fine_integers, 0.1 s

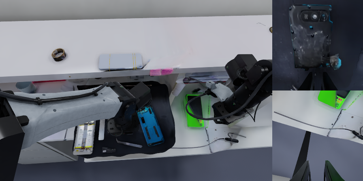R 238 -314 101, 0 0 -100, 33 -95 0, 19. L 242 17 18, 0 -1 -100, 3 -100 1, 12. Camera 55 -1 570, 56 -6 -83, -6 -100 3
23788,-31448,10073,-30968,-5197,72,1912,24181,1732,1827,31275,514,10,1206

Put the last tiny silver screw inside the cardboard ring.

23787,-31452,10067,-30970,-5198,85,1797,23723,2010,1167,31440,518,-384,1138
